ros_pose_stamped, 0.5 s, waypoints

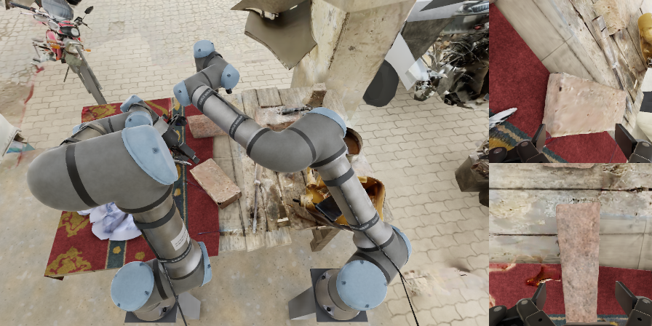R 713 147 134, -1 0 -100, -99 -16 1, 87. L 470 212 110, -23 -58 -78, -54 -60 60, 88. Camera -106 16 990, 54 -1 -84, 0 -100 1
right_pose: {position: {x: 0.7131, y: 0.1467, z: 0.1338}, orientation: {x: 0.762, y: -0.648, z: -0.001, w: 0.003}}
right_gripper: {position: 0.0873}
left_pose: {position: {x: 0.4701, y: 0.2121, z: 0.1098}, orientation: {x: 0.894, y: -0.305, z: -0.014, w: 0.329}}
left_gripper: {position: 0.0876}

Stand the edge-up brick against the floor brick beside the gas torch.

right_pose: {position: {x: 0.7126, y: 0.1390, z: 0.0880}, orientation: {x: 0.765, y: -0.644, z: -0.001, w: 0.002}}
left_pose: {position: {x: 0.4699, y: 0.2121, z: 0.1096}, orientation: {x: 0.894, y: -0.304, z: -0.015, w: 0.329}}
